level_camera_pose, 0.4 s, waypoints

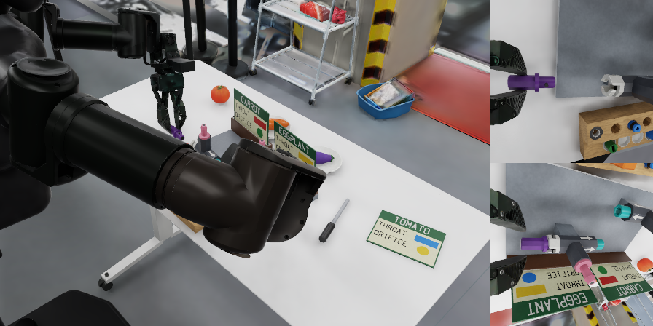R 88 794 872, 13 64 76, 62 -65 44, 36. L -204 840 1167, 8 92 -38, -79 -17 -59, 21. Camera 890, 0 64 77, 100 -1 0
R522698468513564576562435544036 L449710542508592462421483441021

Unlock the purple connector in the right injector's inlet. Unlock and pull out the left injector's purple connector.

R523698468502574567570451551036 L447714545514593466420490441000
